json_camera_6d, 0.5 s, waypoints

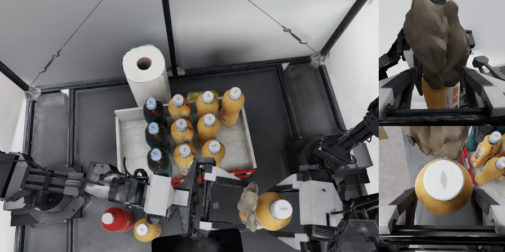R 157 160 542, -64 21 74, 8 -94 33, 68. L 102 137 494, 98 7 -21, -12 96 -25, 57. Camera 1062, -2 -34 -94
{"right": {"position": [0.157, 0.160, 0.542], "rotation": [-0.764, -0.268, -0.586, 0.078, -0.941, 0.329], "gripper": 0.068}, "left": {"position": [0.102, 0.137, 0.494], "rotation": [-0.182, -0.273, -0.945, -0.125, 0.959, -0.254], "gripper": 0.057}}

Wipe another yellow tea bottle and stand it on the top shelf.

{"right": {"position": [0.158, 0.161, 0.541], "rotation": [-0.746, -0.271, -0.608, 0.077, -0.942, 0.326], "gripper": 0.027}, "left": {"position": [0.109, 0.168, 0.573], "rotation": [-0.143, -0.256, -0.956, -0.127, 0.963, -0.239], "gripper": 0.017}}
